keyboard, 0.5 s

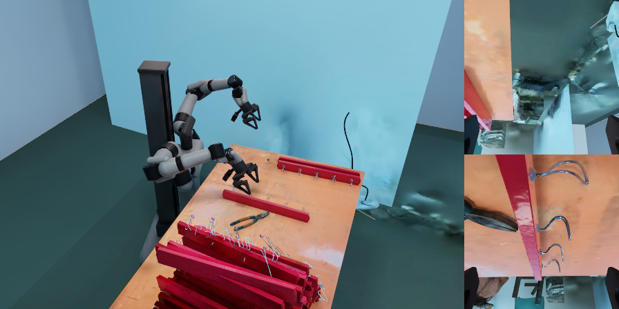R 91 1138 1415, 54 81 -25, 42 0 91, 89. L 134 1098 1902, 57 81 -13, 23 0 97, 89. Base. Camera 1239, 0 56 83, 100 0 0

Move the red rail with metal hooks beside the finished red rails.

R> d3 f21 s14 i2 j5 x34
